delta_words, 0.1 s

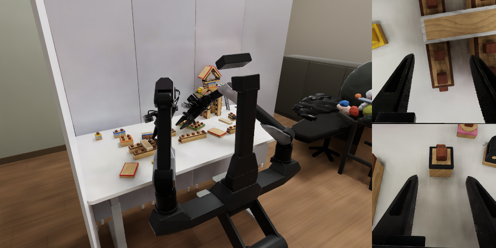R -37 560 1221, -76 50 -42, -48 1 88, 50. L -153 541 1008, -44 88 -20, -38 3 93, 63. Camera 613, 0 41 91, 100 0 0

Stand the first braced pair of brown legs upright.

R tipaway 0 open 2 L right 2 down 7 away 1 ccw 4 tipleft 1 open 1
